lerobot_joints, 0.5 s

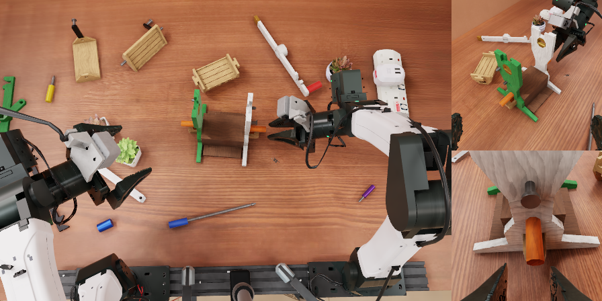R joints 4 108 54 -22 -58 -69, 325 -90 64, 9 86 -51, 99 -13 -6, 29. L joints 24 56 52 -64 62 69, 224 187 256, 53 -73 -43, -83 -56 -6, 88. Camera 27 19 880, 30 0 -95, -3 -100 -1
{"right_j1.pos": 3.7, "right_j2.pos": 108.0, "right_j3.pos": 54.0, "right_j4.pos": -21.6, "right_j5.pos": -58.1, "right_j6.pos": -69.3, "right_grip.pos": 32, "left_j1.pos": 23.9, "left_j2.pos": 55.6, "left_j3.pos": 52.4, "left_j4.pos": -64.2, "left_j5.pos": 62.0, "left_j6.pos": 68.9, "left_grip.pos": 96}

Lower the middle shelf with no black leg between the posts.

{"right_j1.pos": -4.0, "right_j2.pos": 90.0, "right_j3.pos": 47.5, "right_j4.pos": -30.5, "right_j5.pos": -61.2, "right_j6.pos": -70.7, "right_grip.pos": 32, "left_j1.pos": 9.0, "left_j2.pos": 71.6, "left_j3.pos": 67.0, "left_j4.pos": -57.0, "left_j5.pos": 49.6, "left_j6.pos": 53.0, "left_grip.pos": 97}
